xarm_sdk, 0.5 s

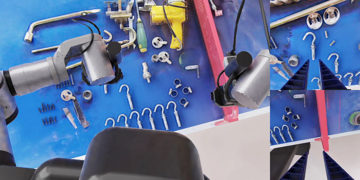R 270 -276 174, 0 0 -100, 17 -98 0, 39. L 319 103 55, 0 0 -100, 17 -99 0, 26. Camera 134 -13 1162, 15 1 -99, 8 -100 0
right.set_servo_cartesian([269.6, -275.9, 174.1, 180.0, 0.3, 10.0])
right.set_gripper_position(319)
left.set_servo_cartesian([319.4, 102.8, 55.0, 179.9, 0.0, 9.9])
left.set_gripper_position(210)

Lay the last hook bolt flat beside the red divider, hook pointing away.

right.set_servo_cartesian([269.4, -275.7, 173.9, 179.9, 0.3, 10.1])
right.set_gripper_position(325)
left.set_servo_cartesian([321.5, 105.4, 45.7, 179.7, 0.0, 9.8])
left.set_gripper_position(217)
